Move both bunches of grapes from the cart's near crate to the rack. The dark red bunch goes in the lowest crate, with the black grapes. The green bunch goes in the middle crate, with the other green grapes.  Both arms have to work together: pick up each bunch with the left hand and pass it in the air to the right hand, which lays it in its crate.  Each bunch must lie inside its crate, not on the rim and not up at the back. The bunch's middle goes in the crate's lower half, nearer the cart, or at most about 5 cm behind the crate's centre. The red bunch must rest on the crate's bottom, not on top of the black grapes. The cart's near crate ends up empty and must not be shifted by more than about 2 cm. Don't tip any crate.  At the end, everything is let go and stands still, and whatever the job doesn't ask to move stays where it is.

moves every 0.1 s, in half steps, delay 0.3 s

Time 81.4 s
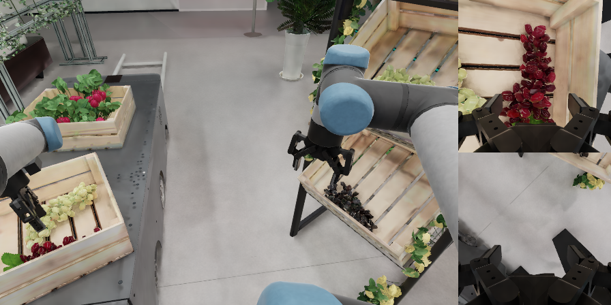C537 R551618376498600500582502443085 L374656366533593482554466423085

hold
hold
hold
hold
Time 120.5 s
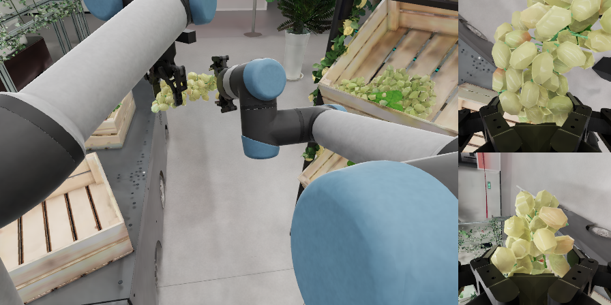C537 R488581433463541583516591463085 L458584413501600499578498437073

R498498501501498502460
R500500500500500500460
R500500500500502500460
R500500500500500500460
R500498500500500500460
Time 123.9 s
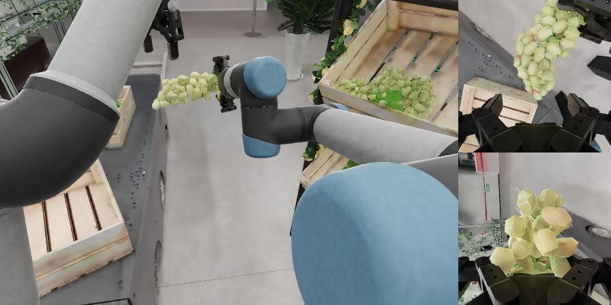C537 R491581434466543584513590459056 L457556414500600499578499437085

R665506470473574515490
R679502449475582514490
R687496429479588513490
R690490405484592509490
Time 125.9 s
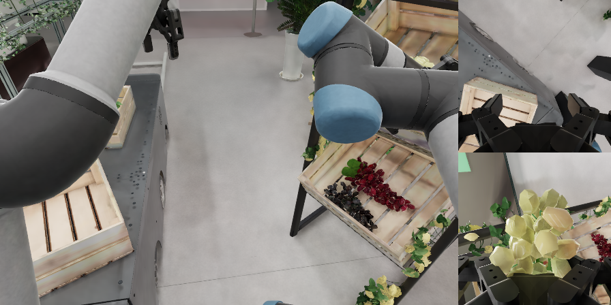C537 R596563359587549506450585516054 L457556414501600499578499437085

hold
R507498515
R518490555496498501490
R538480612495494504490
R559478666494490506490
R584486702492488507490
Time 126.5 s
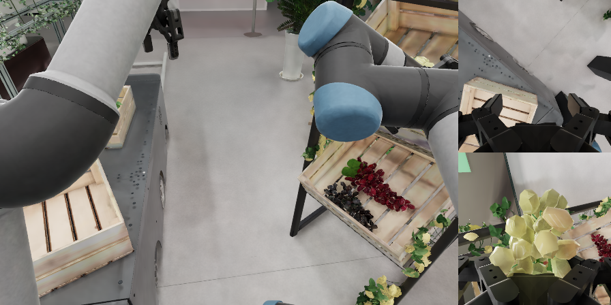C537 R597563361587550506450585515054 L457556414501600499578499437085

R604502719492488507490
R615518715491488505490
R614530692492488502490
R598534654494488502490
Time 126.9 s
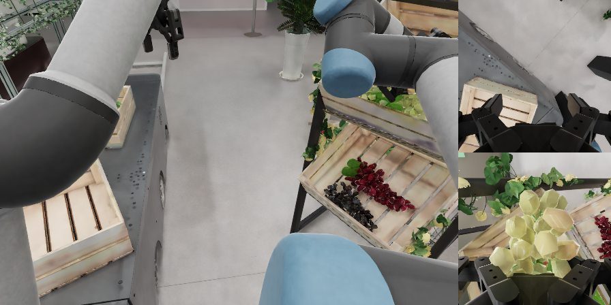C537 R609560391584553509446584508054 L457556414501600499578499437085

R567526596498492501490
R530512543
R507502510
hold
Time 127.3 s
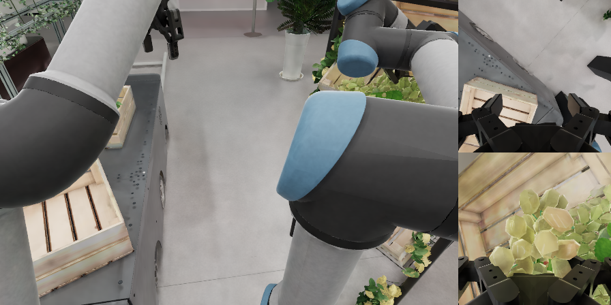C537 R628565424582555512444583500054 L457556414501600499578499437085

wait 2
R501500502
R503502503
R503504503
R503504503
R503504501
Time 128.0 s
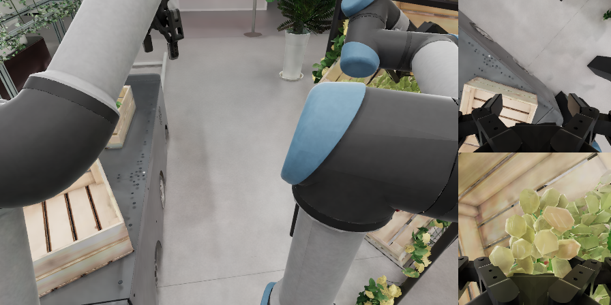C537 R630566427582555513444583500053 L457556414501600499578499437085

R503506501
R503508501
R503508503
R503510503
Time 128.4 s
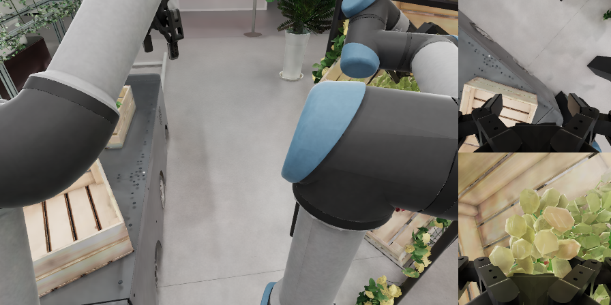C537 R631566427582555513444583500053 L457556414501600499578499437085

R503510501
R503508501
R503508501
R503510501
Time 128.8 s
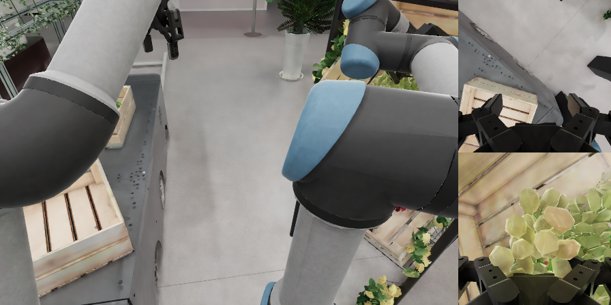C537 R631567428582555514444583500053 L457556414501600499578499437085

R503508501
R504510501
R505510503
R503510501
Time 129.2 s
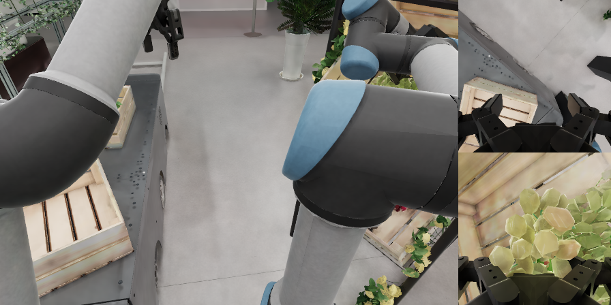C537 R631568428582555514444583500053 L457556414501600499578499437085

R503510501
R503510501
R503510503
R501510502
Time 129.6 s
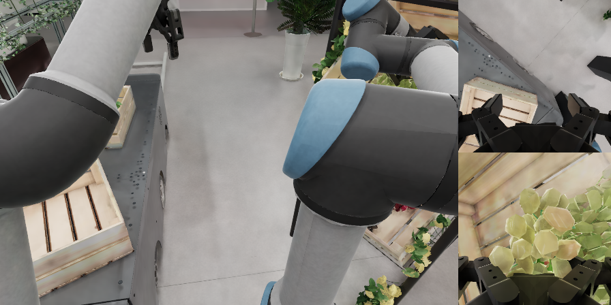C537 R632568428582555514444583500053 L457556414501600499578499437085

R500508500
R500508500
R500506500
R500506500
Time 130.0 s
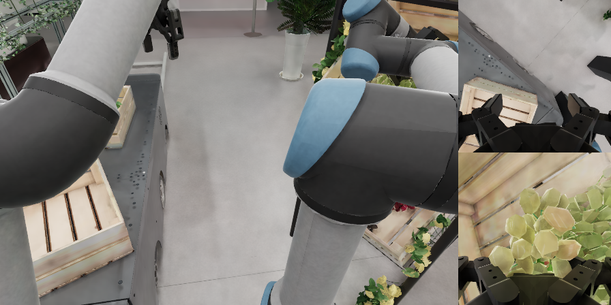C537 R633569429582555514445583500053 L457556414501600499578499437085

R500506500
R500506500
R498506501
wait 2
R498504501498500501533
R498502501498500501533
R498502501498500501533
R496502501500500500526
R496500501500500500514
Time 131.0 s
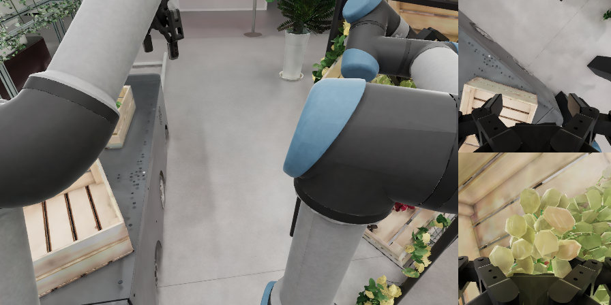C537 R633569429582555513444583500056 L457556414501600499578499437085

R497498499
hold
hold
hold
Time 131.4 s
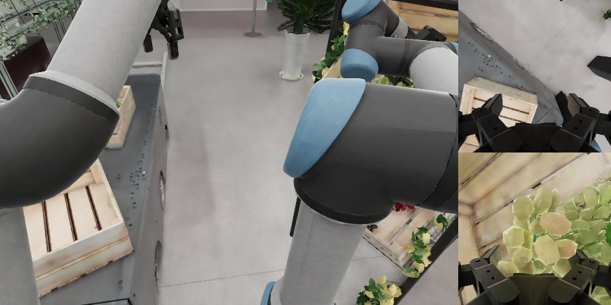C537 R632570429582555513444583500085 L457556414501600499578499437085

hold
R489494499
R463484501
R427468500501500502500
R393452494
R378440487
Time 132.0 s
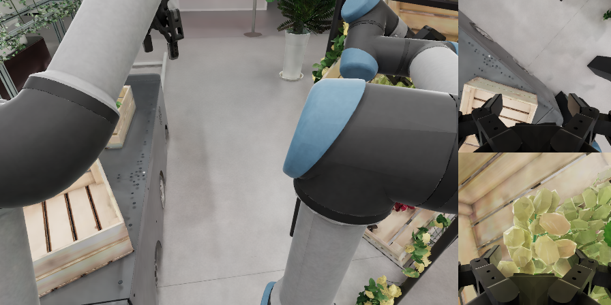C537 R631569429582555513444583500085 L457556414501600499578499437085

R375436477
R386438473
R409446472
R441462481501500497500
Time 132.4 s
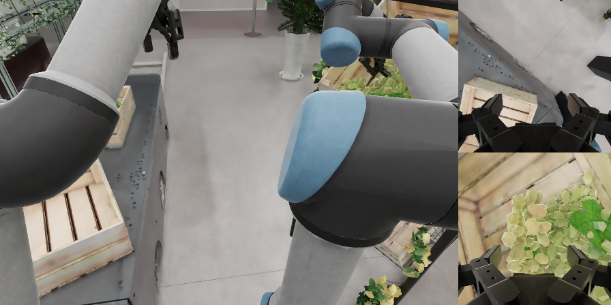C537 R612562427582556513443582499085 L457556414501600499578499437085

R475480489
R492490496
R499494498
R499494498
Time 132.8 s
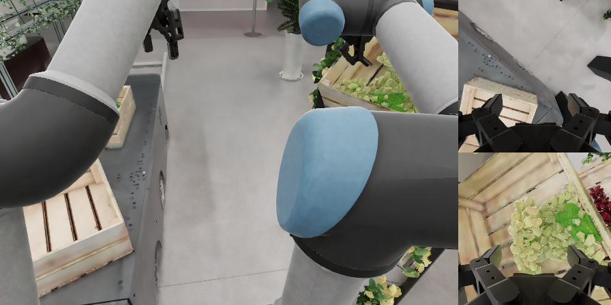C537 R597554423582556513444583499085 L457556414501600499578499437085

R502496499
R502496499
hold
hold
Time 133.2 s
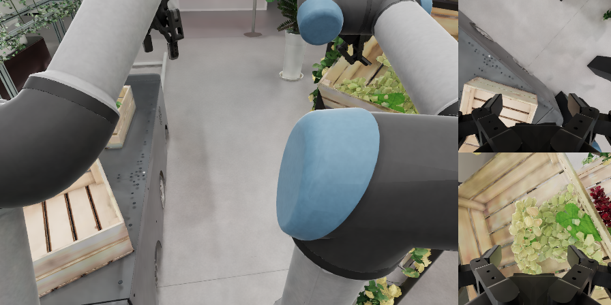C537 R596553423582555513444583499085 L457556414501600499578499437085

hold
hold
hold
hold
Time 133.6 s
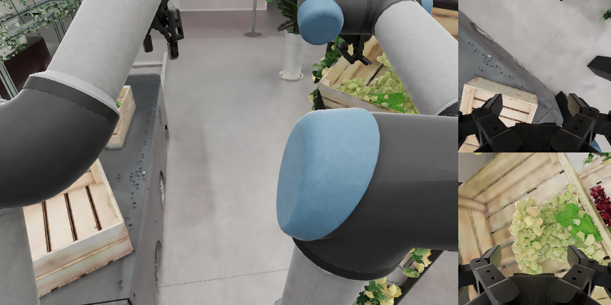C537 R597553423582555513444583500085 L457556414501600499578499437085

hold
hold
hold
hold
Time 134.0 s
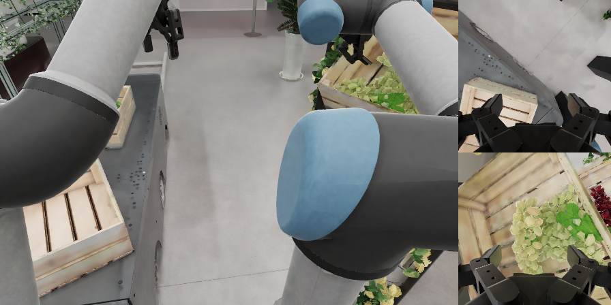C537 R597553423582555513444583500085 L457556414501600499578499437085

hold
hold
hold
hold
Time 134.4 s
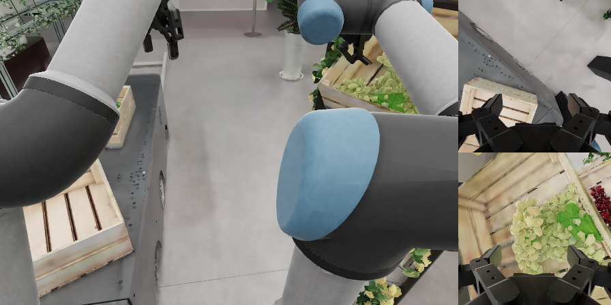C537 R597553423582555513444583500085 L457556414501600499578499437085

done
